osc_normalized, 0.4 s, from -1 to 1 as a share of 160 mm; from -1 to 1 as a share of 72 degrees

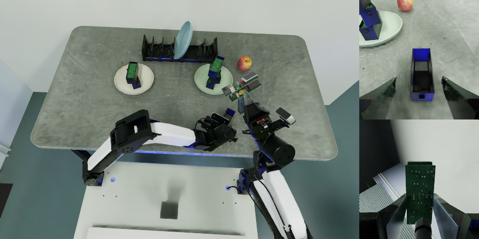R 162 -193 429, 53 53 66, 76 6 -65, 34. L 255 -208 73, 76 -40 -51, -47 -88 -1, 64. Camera -187 -29 920, 47 1 -89, 5 -100 2

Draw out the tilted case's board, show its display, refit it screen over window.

[0.174, -0.042, -0.299, -0.173, 0.137, -0.062, 1.00, 0.088, 0.300, 0.157, -0.002, 0.004, 0.064, -0.47]
